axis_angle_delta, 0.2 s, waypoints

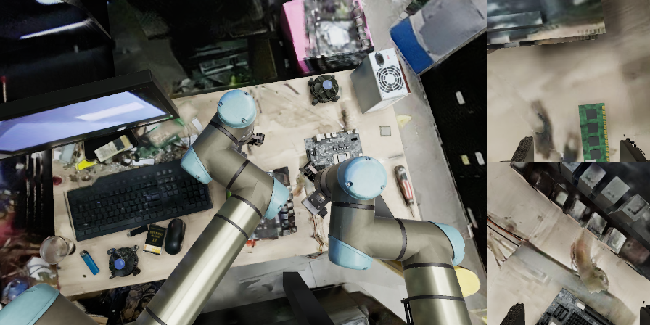R 533 -238 142, 0 0 -100, 71 71 0, 82. L 671 -16 96, 0 0 -100, 20 98 0, 64. Camera 505 -29 907, 12 0 -99, 0 -100 0

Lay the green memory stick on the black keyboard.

right position: 0.0 0.0 0.0; gripper: 8.2
left position: 4.8 1.6 -2.4; rotation: -0.03 -0.04 1.00 4.9; gripper: 6.4
